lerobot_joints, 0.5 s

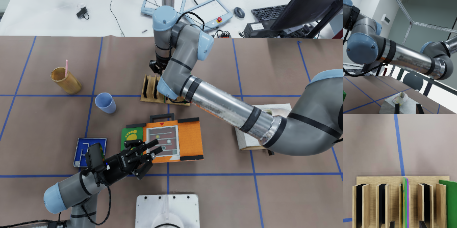R joints 42 -22 55 -86 117 63, 632 0 142, 0 0 -100, -12 -99 0, 40. L joints -5 -110 -96 -199 -65 -25, 283 32 287, 46 -89 0, -82 -42 39, 28. Camera 191 -3 820, 35 -2 -94, -2 -100 2
{"right_j1.pos": 42.3, "right_j2.pos": -21.9, "right_j3.pos": 54.6, "right_j4.pos": -86.4, "right_j5.pos": 117.1, "right_j6.pos": 63.3, "right_grip.pos": 45, "left_j1.pos": -5.1, "left_j2.pos": -109.9, "left_j3.pos": -96.1, "left_j4.pos": -199.3, "left_j5.pos": -65.1, "left_j6.pos": -25.1, "left_grip.pos": 32}

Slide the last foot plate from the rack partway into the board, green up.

{"right_j1.pos": 40.9, "right_j2.pos": -22.0, "right_j3.pos": 49.7, "right_j4.pos": -81.1, "right_j5.pos": 116.5, "right_j6.pos": 64.4, "right_grip.pos": 46, "left_j1.pos": -5.1, "left_j2.pos": -109.9, "left_j3.pos": -96.1, "left_j4.pos": -199.3, "left_j5.pos": -65.1, "left_j6.pos": -25.1, "left_grip.pos": 32}
